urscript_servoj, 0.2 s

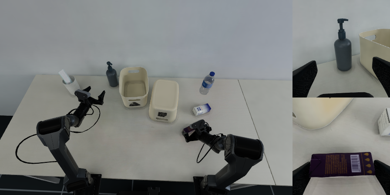R joints -11 100 -19 -52 -34 18, 304 -263 31, 62 32 -72, 44 -90 -1, 104. L joints 16 117 -48 39 -64 -10, 492 315 160, 94 -31 -12, -31 -95 -1, 92. Camera -81 -6 952, 56 2 -83, 2 -100 -1
servoj([-0.1858, 1.7451, -0.3392, -0.9007, -0.5916, 0.3098]) # right
rq_move(3) # right
servoj([0.2780, 2.0387, -0.8398, 0.6840, -1.1113, -0.1806]) # left
rq_move(34) # left

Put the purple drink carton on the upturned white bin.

servoj([-0.1782, 1.7641, -0.3395, -0.8580, -0.6209, 0.2669]) # right
rq_move(0) # right
rq_move(32) # left
